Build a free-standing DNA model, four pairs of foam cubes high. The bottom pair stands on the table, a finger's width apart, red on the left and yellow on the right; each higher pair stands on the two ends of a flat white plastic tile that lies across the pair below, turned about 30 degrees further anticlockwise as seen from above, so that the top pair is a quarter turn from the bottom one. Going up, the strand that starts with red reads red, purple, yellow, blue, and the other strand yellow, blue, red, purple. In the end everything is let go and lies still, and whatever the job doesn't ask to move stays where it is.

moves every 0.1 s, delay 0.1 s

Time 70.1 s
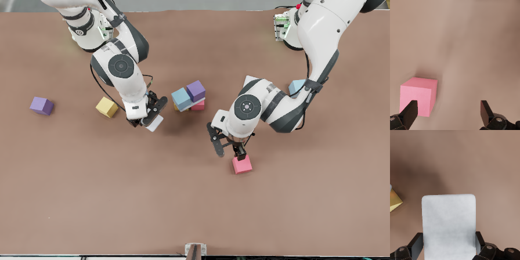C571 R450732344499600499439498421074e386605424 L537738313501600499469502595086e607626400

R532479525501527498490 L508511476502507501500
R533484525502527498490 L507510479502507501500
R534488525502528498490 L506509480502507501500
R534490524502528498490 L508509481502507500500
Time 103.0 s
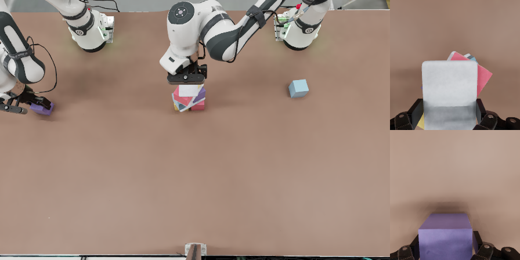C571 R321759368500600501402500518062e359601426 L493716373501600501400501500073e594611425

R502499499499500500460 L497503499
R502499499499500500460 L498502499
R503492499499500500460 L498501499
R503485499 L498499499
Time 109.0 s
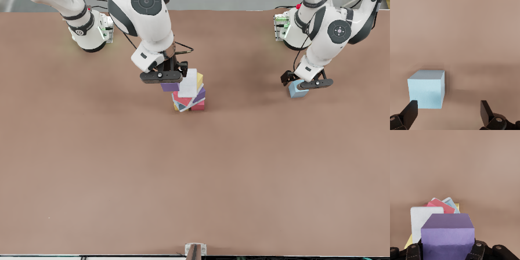C571 R478698365505600501400505500054e388599440 L607741384499600508401500488086e629593462

R518502495499502505490 L525504509
R517502495498502506490 L525505509500500499500
R517503496498502506490 L523507508
R518504496498502505490 L521510508
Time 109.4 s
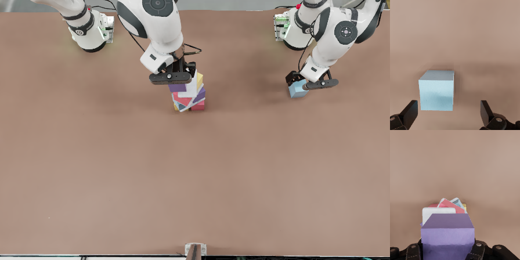C571 R484698364504600502400504498054e391601437 L612742385499600508401500488086e630593461

R513504497498502505490 L516509507
R510506496498502505490 L514511507
R507507496498503505490 L512511506
R506508497498503505490 L511512505
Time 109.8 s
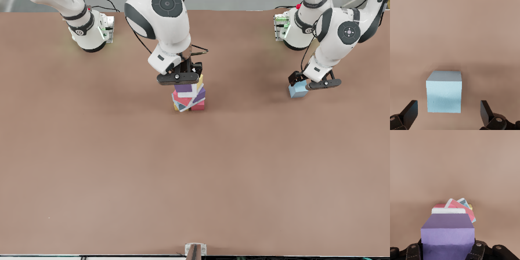C571 R489698364505600502400505497054e394603434 L615744386499600508401500487086e630593461

R504507497498503505490 L510510505
R504508497498503505490 L509508505
R503509497498503505490 L508506505
R503511497498503505490 L508504505
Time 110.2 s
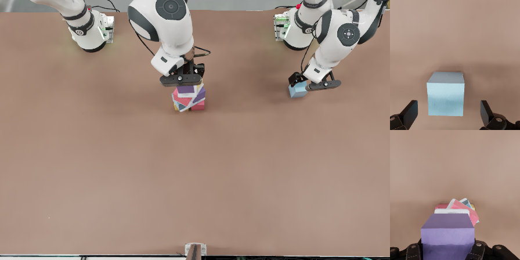C571 R491700364505600502400505497054e395604433 L616746386499600508401500487086e629593458

R502510497497503505490 L506503504
R502508497497503505490 L504501503
R501505497497503505490 L502500502
R501503497497503504490
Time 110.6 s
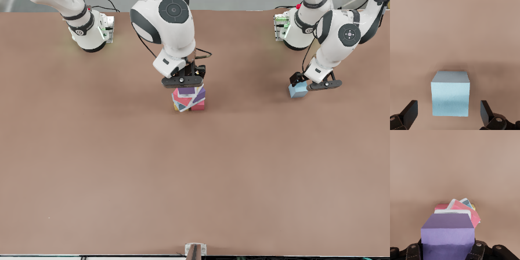C571 R491702364504600503400504497054e396605432 L618747387499600508401500488086e629593458

R500503496497503504490
R500503497497503504490
R500503498498503504490
R500502499499502503490
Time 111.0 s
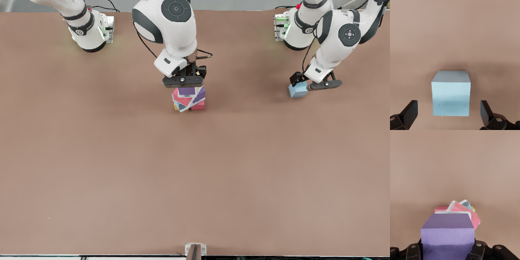C571 R492702363502600501400502499054e397605432 L618747387499600508401500488086e629593458

R499501499
R498500498
R497499498
R498499499
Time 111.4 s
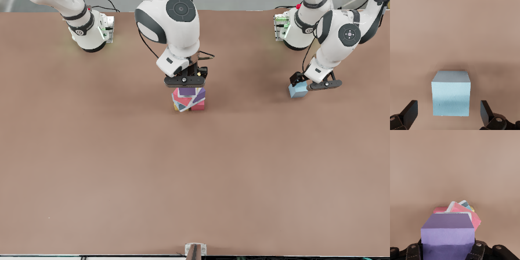C571 R492703363500600500400500500054e398606431 L618747387499600508401500488086e629593458

hold
hold
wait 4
R499506501 L499506499
R499511502 L499512498
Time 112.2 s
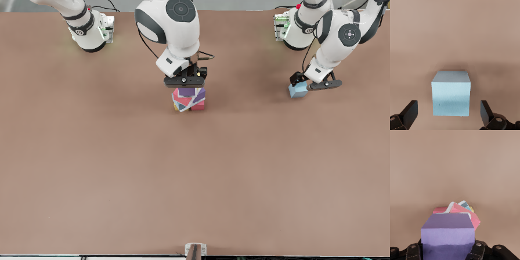C571 R492703363500600500400500500054e398606431 L618747387499600508401500488086e629593458

R498516502 L499521498
R499519502 L499530499501501500500
R500515500 L499535500
R501510499 L498536500
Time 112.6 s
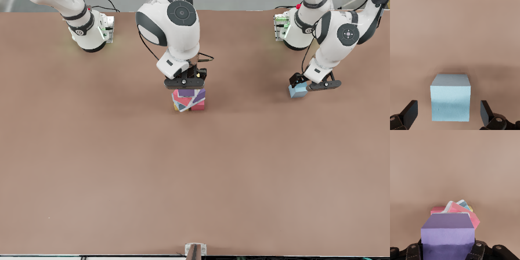C571 R491706364498600501400498500054e398606431 L618750386499600506401500489086e629593455

R501506499 L498530500
R501504499 L498523499
R501503499 L498515498502500500460
R501503499 L498511498502500501460
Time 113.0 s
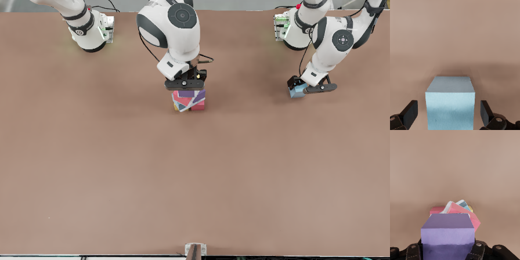C571 R491707363498600502400498500054e399607430 L618756387500600506401500489086e628594446

R500503500 L498508498501500501460
L498508498502499501460
L498508498502499500460
R498498500 L498508498502499500460
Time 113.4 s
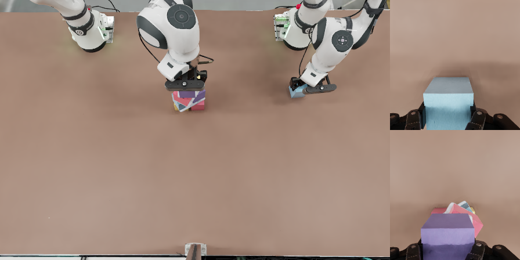C571 R492708363500600501400500500054e399607430 L618757387500600506400500490053e628594445

R498498500500500500533 L497501498502499500460
R498499501500500500533 L496494498502499500460
R499499501500500500533 L490481498
R499500501500500500525 L484468499
